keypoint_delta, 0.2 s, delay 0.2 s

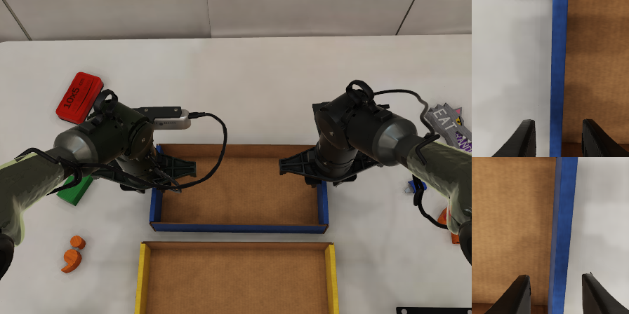R 136 772 293, 1 100 0, 100 -1 7, 30. L -160 775 286, -2 100 1, 100 2 2, 29. Camera 857, -2 92 40, 100 2 0

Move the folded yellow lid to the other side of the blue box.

R493498477497501505506500500 L510497470502500506490498505
